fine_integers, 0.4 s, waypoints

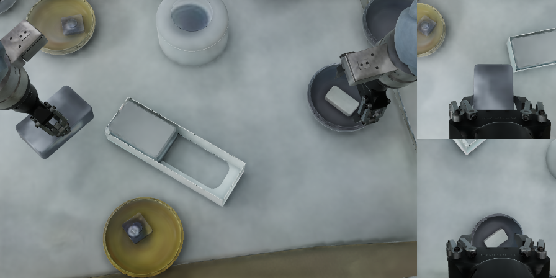R 459 -233 126, 19 10 -98, 97 11 20, 76. L 521 270 110, 12 -13 -98, -80 -60 -1, 71. Camera 104 74 1011, 34 -6 -94, -18 -98 0
45889,-23283,12557,20272,22838,3083,7573,52083,27030,10970,27419,-13740,2499,7072

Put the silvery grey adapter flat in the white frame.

48231,-24341,7615,13825,25428,-905,7656,47377,16965,13331,21115,-21420,1437,5906
